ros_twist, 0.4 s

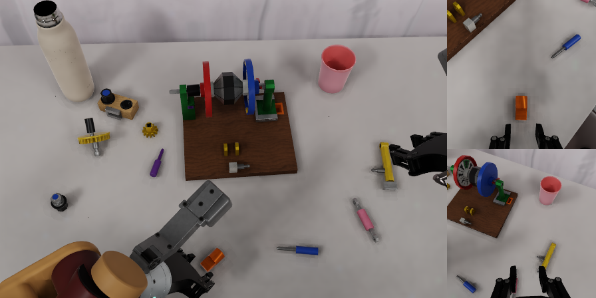R 500 -234 200, 62 26 -74, 39 -92 0, 30. L 393 69 42, 33 -38 -87, -75 -66 0, 33. Camera 172 42 774, 51 -3 -86, -6 -100 0

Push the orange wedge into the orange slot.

right_twist: {linear: {x: 0.000, y: 0.000, z: 0.000}, angular: {x: 0.00, y: 0.00, z: 0.00}}
right_gripper: {position: 0.030}
left_twist: {linear: {x: 0.011, y: -0.010, z: -0.023}, angular: {x: 0.00, y: 0.00, z: 0.00}}
left_gripper: {position: 0.034}
